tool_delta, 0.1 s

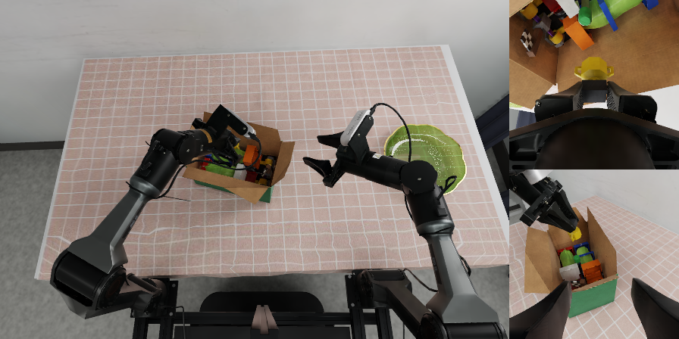R 126 635 301, -74 46 48, 55 1 83, 58. L -72 684 359, 40 79 47, -72 -5 69, 25. Camera 915, -2 93 37, 100 2 0

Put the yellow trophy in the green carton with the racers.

R500500500500500500501 L522495524503510499475
